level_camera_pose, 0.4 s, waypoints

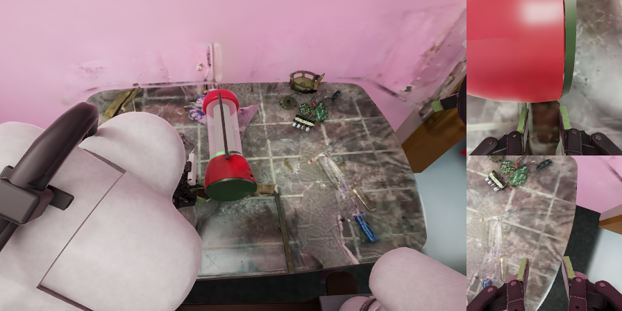R 523 548 482, -18 91 38, 90 0 43, 45. L -86 830 363, 65 76 5, 6 2 -100, 40. Camera 855, 1 86 51, 100 -1 0
R631637370482591538590500543045 L479707341565576505506502400040

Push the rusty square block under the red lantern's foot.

R631637370482591538590500543046 L479708341564577504507500400000
